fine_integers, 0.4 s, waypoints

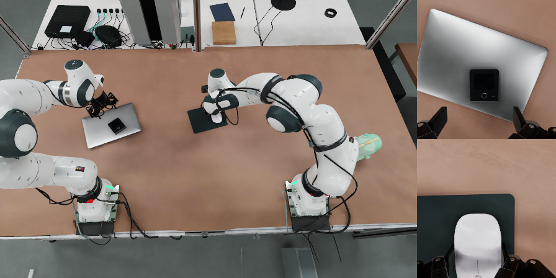R 448 -82 15, -1 -1 -100, 25 -97 0, 62. L 378 487 159, 0 0 -100, 65 -76 0, 89. Camera -292 -11 1208, 44 -2 -90, -3 -100 1
44829,-8219,1523,31115,3994,-95,6236,37773,48688,15921,29475,10797,-83,8929

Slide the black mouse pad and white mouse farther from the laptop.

44799,-8212,1453,31154,4117,-70,8953,37793,48713,15931,29472,10827,-65,8980
